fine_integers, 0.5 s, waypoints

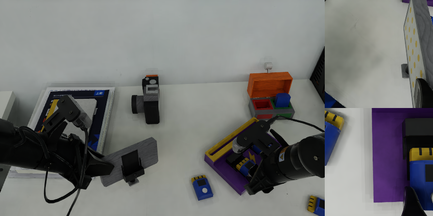R 303 -155 36, 35 19 -92, 59 -81 5, 33. L 275 158 134, 22 -64 -73, -80 -55 24, 14. Camera 6 29 581, 67 3 -74, 0 -100 -4
30314,-15515,3596,-28523,-9474,-6115,3338,27517,15780,13354,22766,-10729,6829,1403

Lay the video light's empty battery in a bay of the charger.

31252,-14701,3363,-28145,-9429,-5685,2150,27539,15766,13351,22757,-10805,6810,0
